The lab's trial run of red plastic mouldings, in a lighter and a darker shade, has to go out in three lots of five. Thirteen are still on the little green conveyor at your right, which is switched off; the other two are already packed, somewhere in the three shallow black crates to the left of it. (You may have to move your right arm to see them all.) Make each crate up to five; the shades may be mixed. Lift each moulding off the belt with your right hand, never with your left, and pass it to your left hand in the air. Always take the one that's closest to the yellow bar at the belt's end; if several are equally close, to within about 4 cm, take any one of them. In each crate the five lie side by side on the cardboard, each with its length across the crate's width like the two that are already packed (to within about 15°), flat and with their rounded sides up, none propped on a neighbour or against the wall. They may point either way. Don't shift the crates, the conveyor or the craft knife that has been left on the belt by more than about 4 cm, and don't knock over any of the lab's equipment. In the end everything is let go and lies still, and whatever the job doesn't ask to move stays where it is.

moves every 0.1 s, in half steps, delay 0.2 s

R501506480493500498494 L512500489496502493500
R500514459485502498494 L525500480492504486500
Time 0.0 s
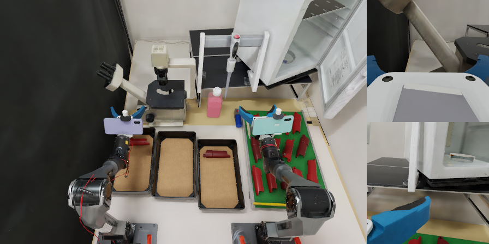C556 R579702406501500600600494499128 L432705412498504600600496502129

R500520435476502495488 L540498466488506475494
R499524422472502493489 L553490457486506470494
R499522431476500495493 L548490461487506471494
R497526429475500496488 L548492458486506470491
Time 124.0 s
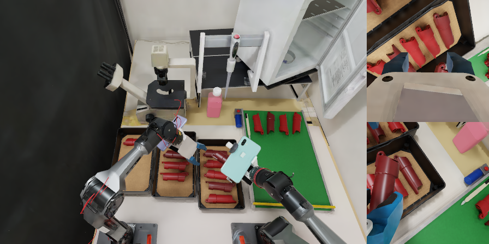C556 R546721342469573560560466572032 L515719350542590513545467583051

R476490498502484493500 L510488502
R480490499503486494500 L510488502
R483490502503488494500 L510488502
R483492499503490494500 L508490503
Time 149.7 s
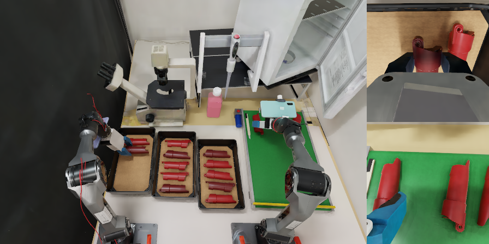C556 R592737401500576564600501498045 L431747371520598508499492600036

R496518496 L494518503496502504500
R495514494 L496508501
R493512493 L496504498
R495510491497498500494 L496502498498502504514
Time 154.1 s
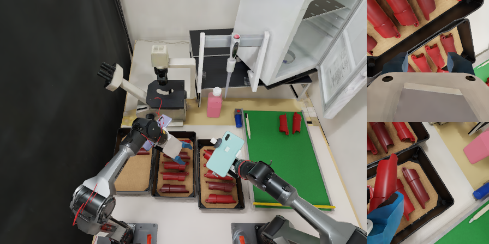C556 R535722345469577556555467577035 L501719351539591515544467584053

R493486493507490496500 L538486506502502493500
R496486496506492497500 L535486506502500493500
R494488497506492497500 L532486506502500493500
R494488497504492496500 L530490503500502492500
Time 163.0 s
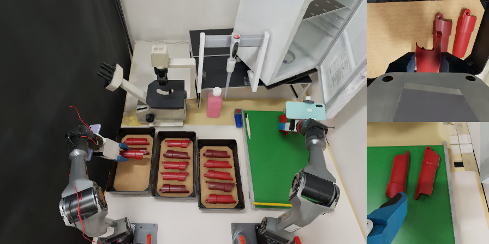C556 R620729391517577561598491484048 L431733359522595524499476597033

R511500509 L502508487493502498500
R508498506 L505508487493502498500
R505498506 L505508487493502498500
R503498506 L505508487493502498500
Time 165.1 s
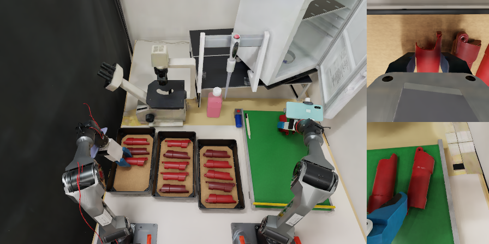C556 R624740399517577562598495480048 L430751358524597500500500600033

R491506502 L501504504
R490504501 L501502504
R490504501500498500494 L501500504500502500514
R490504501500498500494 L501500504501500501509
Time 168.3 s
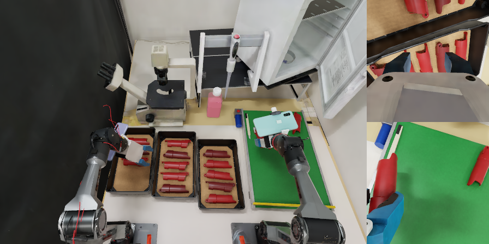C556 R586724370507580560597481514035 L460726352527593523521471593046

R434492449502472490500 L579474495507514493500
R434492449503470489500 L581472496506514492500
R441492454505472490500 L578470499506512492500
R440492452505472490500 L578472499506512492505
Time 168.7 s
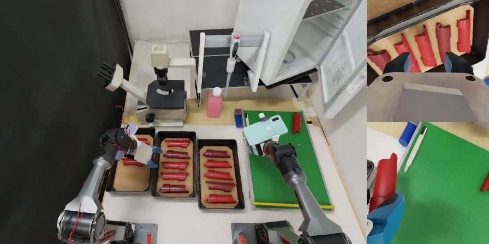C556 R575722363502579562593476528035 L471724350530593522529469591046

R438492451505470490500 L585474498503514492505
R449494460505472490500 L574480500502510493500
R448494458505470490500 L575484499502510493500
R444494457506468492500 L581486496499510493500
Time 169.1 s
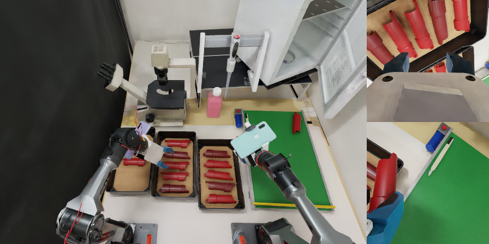C556 R563721355494577563585470544035 L483721348535591521536466587050

R455496463505474493500 L568488500500508494500
R455496463506472492500 L571488500500508494500
R446496460506468492500 L575488499499508493500
R459496467507474493500 L561490501500506494500
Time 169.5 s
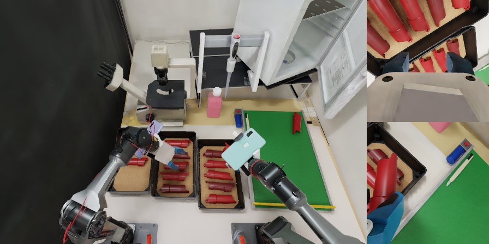C556 R554721348486576563575466557035 L494719346538591518540466585050

R457496469506474495500 L557492502500506494500
R460496469506474492500 L555492501500504494500
R459496470506474492500 L557492502500504494500
R477498481504482496500 L539492504
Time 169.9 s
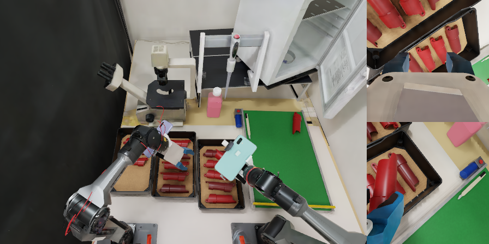C556 R545720343478575562563462568035 L503718345540590516544466583050

R484498485504486496500 L531494507500502497500
R485496487504488496500 L525494507
R479496486504486496500 L527494505
R485496489504488496500 L522496504500500497500
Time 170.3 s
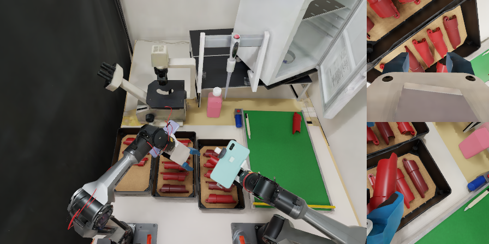C556 R540720339473575561554460574035 L509718344542590515545465582050

R489498491503490497500 L520496506
R490498493503492497500 L518496508
R492498494504492496500 L519494509500500497500
R490498493504492496500 L518494508
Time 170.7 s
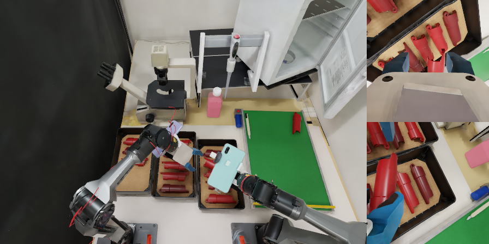C556 R536720336469574559548458577035 L511718343542590514546466582050

R496498496503494497500 L515496508
L514496506
R504500502 L510496507
R504500502 L508496509
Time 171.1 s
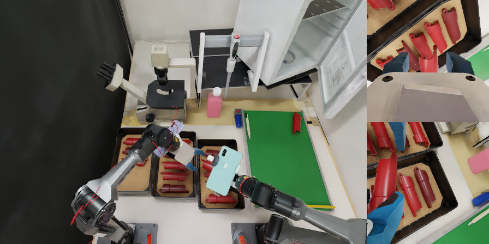C556 R534720335467574559544457579035 L513718343542590514546466582050

R504500502 L507496507
R504498502 L507496507
R504498502 L507498507
L504498504
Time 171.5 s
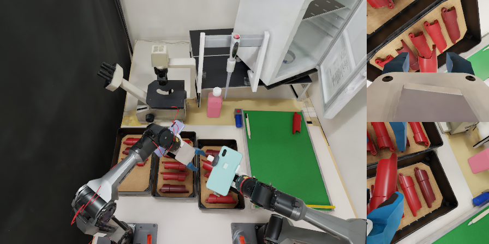C556 R534720335467574559544457579035 L513718344543589514546466582050

L503498503
hold
hold
hold
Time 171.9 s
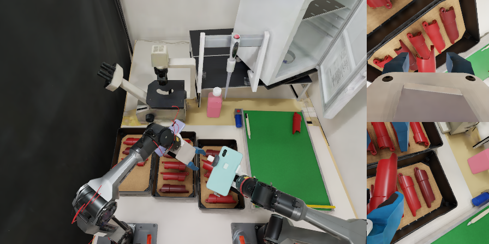C556 R534720335467574559544457579035 L514717344543589514546465582050

hold
L519518494496494493500
L536536489495488486500
L546540485493490487500
L549530482495494491500
L540516485497498494500
L530516486
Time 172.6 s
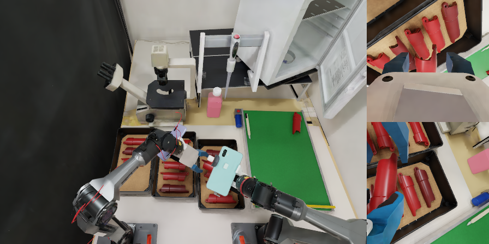C556 R534720335467574559544456579035 L519722343546587515540464584050

L517514489
L509512492
L502510493
L500508494
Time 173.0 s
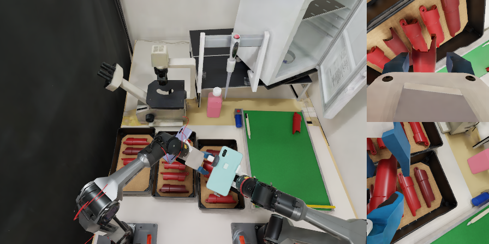C556 R534720335467574559544456579035 L524723342548586515539463584050

L499508493499500501494
L499508493499500501494
L499506496499500501488
L499504499499500501488
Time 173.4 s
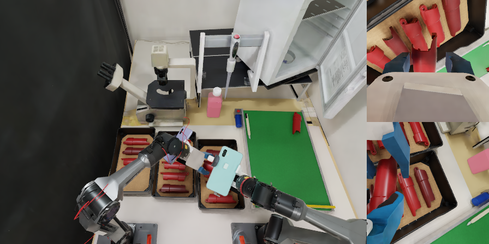C556 R534720335467574559544456579035 L524724342548586515539464585046

L497502500499500501488
L497500500500500500488
L499500501500498500488
L499500501500498500494
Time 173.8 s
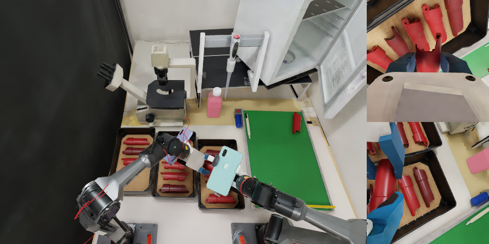C556 R534719335467574559544456578035 L525725341548587514539464585033

L499500501500500500494
R499500499500500500514 L499500501500500500494
R499500499500500500514 L499500501500500500504
R499502499500500500509
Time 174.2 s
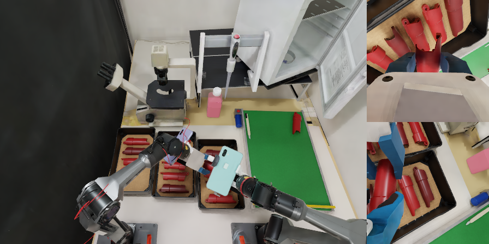C556 R534719335467574559544456578037 L525725341548587514539464585033

hold
hold
hold
R512490492
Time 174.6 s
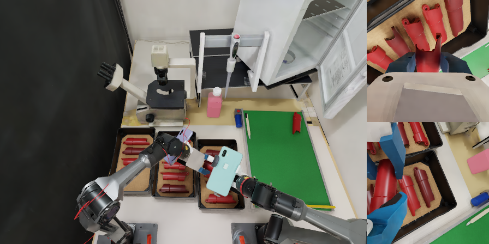C556 R534720335467574559543456579048 L524725341548587514539464585033

R522480483
R542472480500500494500 L483498499501500501500
R554466485502500490500 L466498501
R559472502505496482500 L440496503504498504500
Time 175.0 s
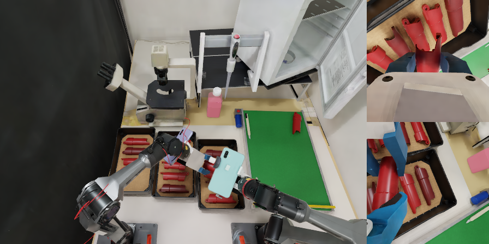C556 R537718333468574559543456579048 L524725341548587514539464585033

R557482515507492475500 L422488504507498505500
R547492519505490476500 L424486500505498506500
R548494526504490475500 L418490499505498506500
R550496530501490472500 L414494498507498507500
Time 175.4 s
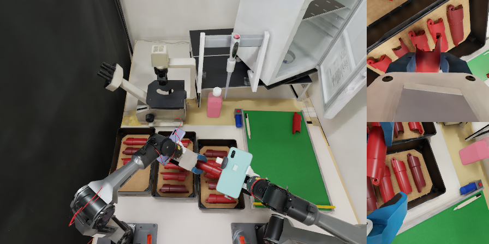C556 R546715334474575561537449578048 L516725342546587516538464585033

R545496532501488472500 L414496498507498507500
R548496535500488470500 L411496498505496509500
R551502537497486467500 L408498498505494509500
R544502536497488470500 L417500498504494507500
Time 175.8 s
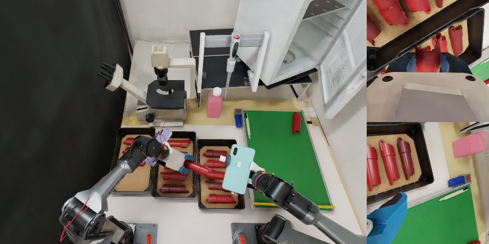C556 R555713339483577562525443578048 L502724343543588520536463585033

R545500537496484472500 L415500497504494507500
R548498543494484470500 L412502496504492507500
R541498538495484474500 L425500496504494507500
R542498543493482474500 L425502496502492509500
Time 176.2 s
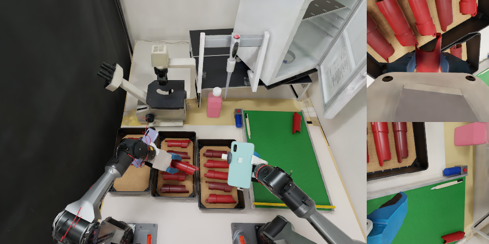C556 R565714344494580559510442581048 L489725344539589524533463587033

R549498547491480473500 L418504497502490509500
R538496544494482479500 L429504494501492507500
R543498547492478477500 L428508493500490508500
R550496552492476477500 L424508494500488508500
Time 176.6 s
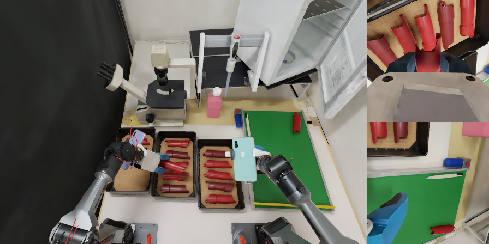C556 R574715350503584554493447584048 L476725344534590527528462588033

R539496545494480481500 L439506493498492507500
R542496548492476483500 L437508493498490507500
R550496554491474481500 L431508493495488507500
R541496547494476484500 L444506492497492506500
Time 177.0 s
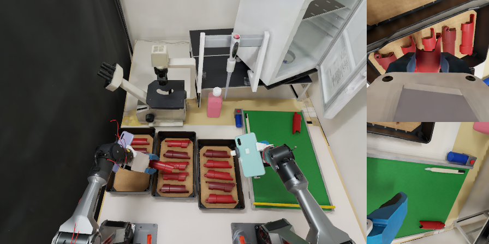C556 R582716355509587549478454586048 L465727345529591529523463590033

R543496550494474484500 L442508491497492506500
R552496553494472484500 L438510492494490505500
R542496548495476486500 L451508491496492504500
R546496550496470484500 L451508491493492504500
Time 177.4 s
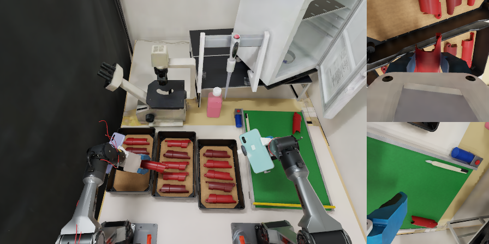C556 R591716361512589544463463585048 L456728345525592530517465592033

R554496556495468483500 L447512492493492504500
R545494549496472487500 L458510490491494502500
R547496551498470486500 L458510493491494502500
R554498556498468486500 L454510494491494502500
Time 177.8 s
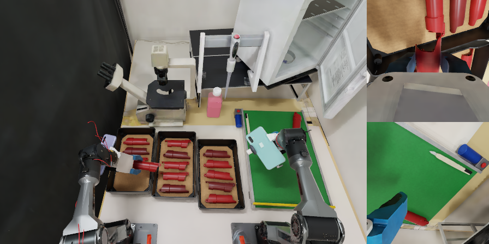C556 R599717367513590540447472580048 L448729345522593530511467594033

R545496549498474489500 L461506496493494501500
R549502553498472489496 L465506494493496501500
R556506555498472489500 L465506494493496501500
R554508553496472490500 L469506496493498501500
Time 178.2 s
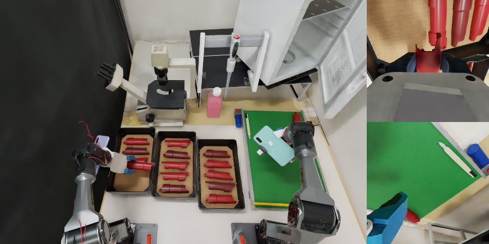C556 R607718373514591538433480572047 L441731345520594528507470595033

R559512555498470489500 L471506495493498501500
R564514558498470489500 L472506493493498501500
R561514555499472490500 L475506493493498501500
R563516556500470489500 L475506493493498501500
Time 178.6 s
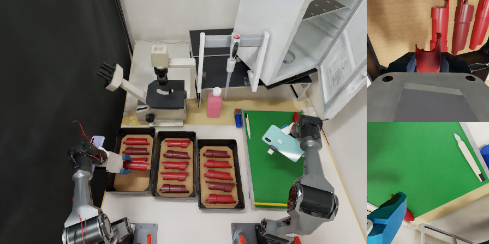C556 R616721379513593535422488561045 L436732345519594527504472596033

R561514555500470489500 L478504493494498500500
R557510553502472490500 L482504492
R541502541503480492500 L488502492
R534500537505484493500 L493500493
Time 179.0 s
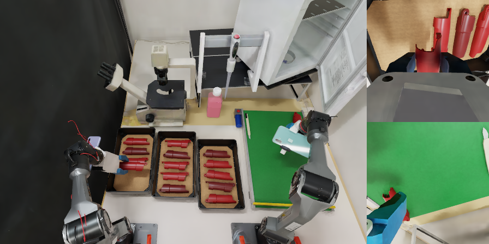C556 R626726386513593533412495548045 L432733345518595525501474597033

R531500534506486495500 L495500494
R533500532506486495500 L497500494494502500500
R531498531506488495500 L497500494
R527496529507490496500 L497500494
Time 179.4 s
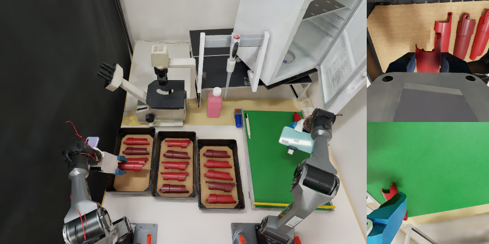C556 R631728389512594533408499539045 L431733345518595525501474597033

R523494528507492496500 L496500493
R522494526507494496500 L496500493
R522494526507494496500 L496500493
R523494525507494496500 L496500493
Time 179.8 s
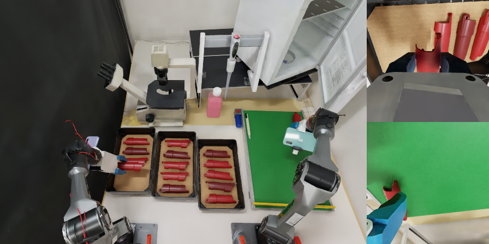C556 R634730391512593533406501533045 L431733345518595524501475597033

R519492523507496499500 L496500493
R513490520507498499500 L499500493
R511488517508500500500 L499500496
R508488514507502499500
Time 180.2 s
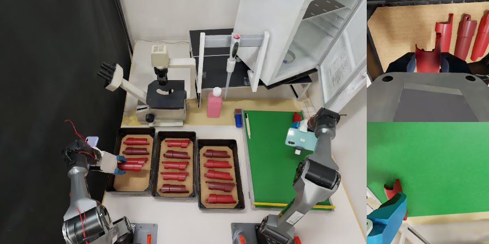C556 R636731392512593534404502530045 L430733345518595523501476597033

R508488514506502500500
R508488514506502500500
R507490513506502500500
R504496507
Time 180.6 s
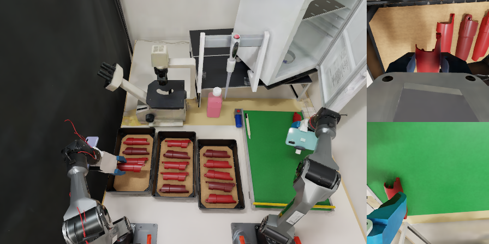C556 R636730393512593535404502529045 L430733344519596523501477597033

R504498504
hold
hold
hold
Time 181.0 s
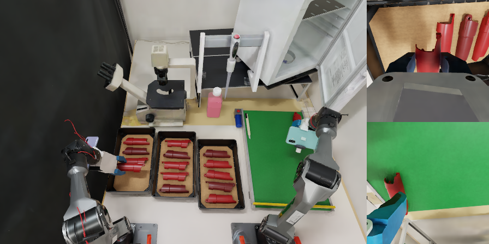C556 R637729394513592536405501530045 L430733344519596523501477597033

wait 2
R501520510 L500530500487498495500
R502540517 L500558503475498490500
R503550524 L500574503466498490500
R502554526 L500574506465498494500
R498548521 L501562507473498497500
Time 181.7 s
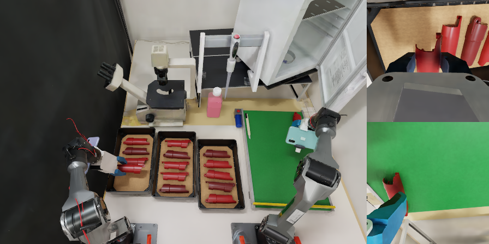C556 R638732396513592537405501530045 L430739344522597514501485599033

R498542518 L504552507482500501500
R494530514 L504538507490500501500
R494524511 L501530510
R493516510 L500520511
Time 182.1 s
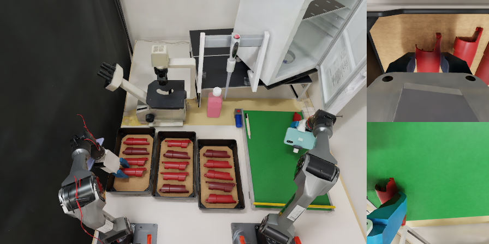C556 R640740399513592536405501531045 L430749343524597499500501600033

R491510505 L501512510
R491506502 L503508506
R491504502 L503506503
R491504502500500500494 L504504502499500501514
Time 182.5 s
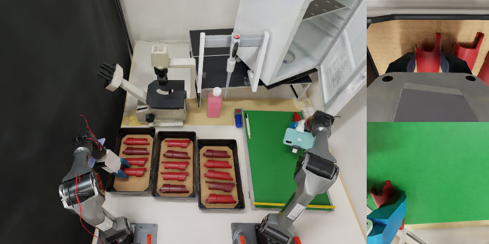C556 R640742400513592536405501531045 L430752345524597498500502600033

R491504502500500500494 L504504502499500501509
R493504501500500500488 L504504502
R496504498499500501488
R497502497500500500488
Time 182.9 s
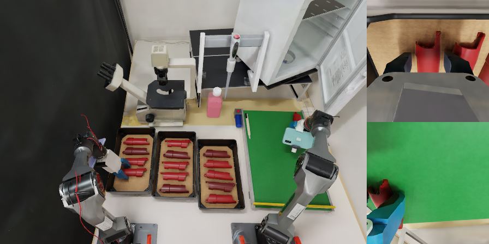C556 R639742401513592537405501531037 L430752345524597497500503600043

R499502496500500500488
R500502497500500500494
R500502497499500501494
R496488490499500501494 L500488497503500500500
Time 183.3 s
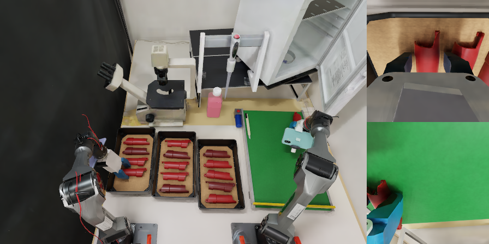C556 R639742401513592537405501531033 L430753345523597498500503600042

R494472481499500501504 L500474497506500500500
R483450467 L500450494516500499500
R478430458499498499500 L500428489523500501500
R459432453497494497500 L506420486528502501500
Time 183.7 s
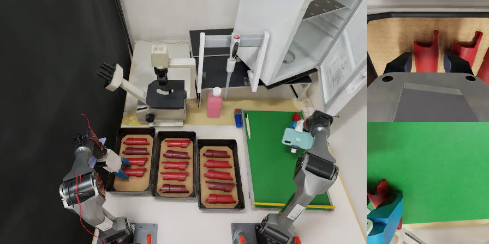C556 R638741400512592537405501531033 L430751345522597499500501600042

R445444452496490496500 L515420486530502503500
R448462458494490497500 L517436489525504501500
R442476458493488495500 L530446494520506501500
R437482458493486493500 L543454496517510501500
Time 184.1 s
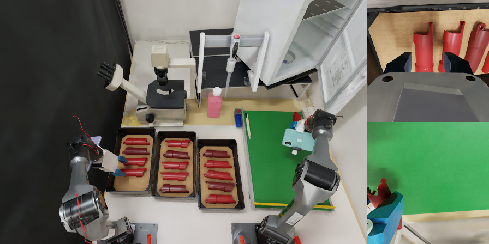C556 R632731393512592536404501528033 L429740345519597514501485599042

R430484453492484491500 L552454498515512502500
R452486468495488494500 L544466495511508500500
R455486468496488493500 L554472497507510499500
R448486464496486490500 L565474497507514499500
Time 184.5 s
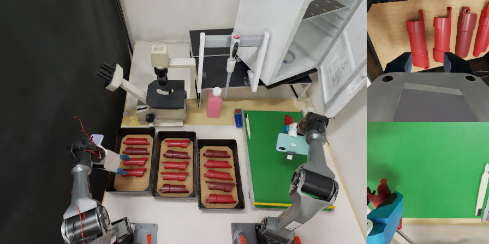C556 R620728387511593534402505520033 L434733346517596523507476597042

R434484458495482488500 L578470499507518499500
R454484471498488491500 L554476497506512500500
R454486471499486493500 L551476499506512500500
R448488464498482491500 L557472502506514500500
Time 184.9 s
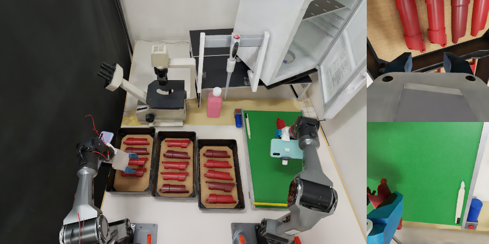C556 R610727382512594533401509511033 L444730346519595525515472595042

R434486458498478489500 L569468504508518500500
R454488471499484493500 L548474502507512499500
R456488470500484492500 L547476501504512499505
R449488465499480490500 L554474502504512499505
